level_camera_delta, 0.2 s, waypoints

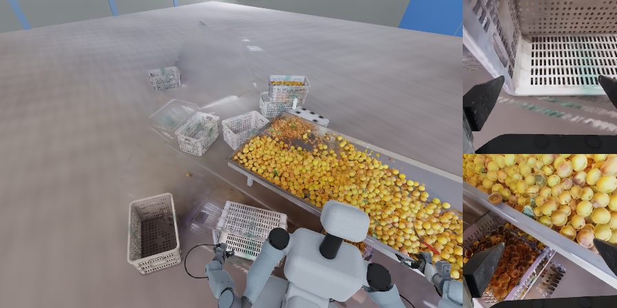R 960 1226 536, 0 58 81, 100 0 -1, 101. L -36 1506 711, 21 61 76, 96 0 -27, 101. Camera 1771, 0 67 74, 100 0 0

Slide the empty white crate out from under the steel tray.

L502552498491500502500
